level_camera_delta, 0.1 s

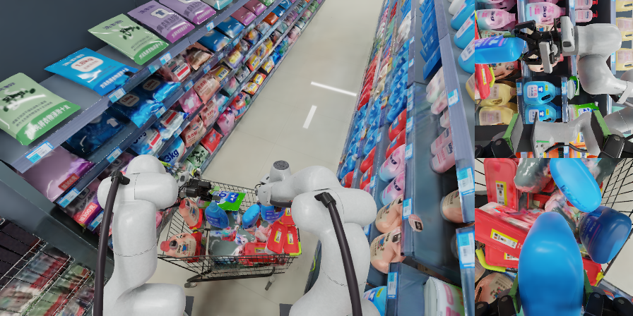R 223 1161 604, 4 100 -6, -16 6 99, 67. L -66 1015 587, 99 0 -14, 0 -100 0, 88. Camera 2151, 1 78 63, 100 -2 0

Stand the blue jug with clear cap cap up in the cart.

R488465500483518503459 L500500500
